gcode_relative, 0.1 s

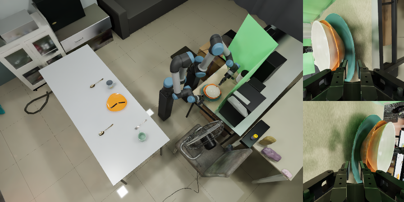R -357 -288 65, 0 77 -64, -1 64 77, 20. L -344 14 66, -7 -76 -65, 6 64 -76, 20. Camera -797 1162 2086, 35 -29 -89, -64 -77 -1

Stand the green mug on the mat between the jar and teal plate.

T1 G91 G1 X0.3 Y-0.3 Z0.4 A0.0 B0.0 C0.0 S19.4
T2 G91 G1 X0.0 Y0.0 Z0.0 A0.0 B0.0 C0.0 S19.4
